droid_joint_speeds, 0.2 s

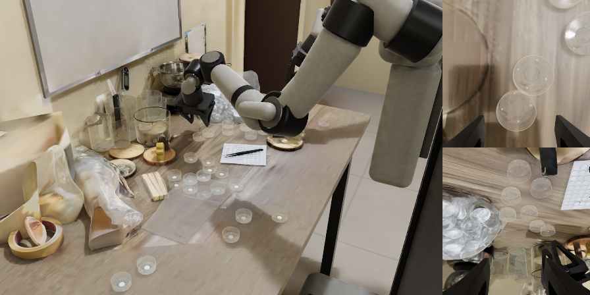R joints -99 75 -114 -129 -80 -20 -24, 312 -171 184, 48 15 -86, -30 96 0, 38. L joints -23 6 -31 -90 -50 39 -86, 530 -20 61, 3 -35 -93, -100 -5 -1, 49. Camera -43 956 611, 40 -77 -49, -89 -46 0

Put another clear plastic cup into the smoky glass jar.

[0.00, 0.00, 0.00, 0.00, 0.00, 0.00, 0.00, 0.56, 0.00, 0.00, 0.00, 0.02, 0.02, -0.01, 0.02, 0.44]
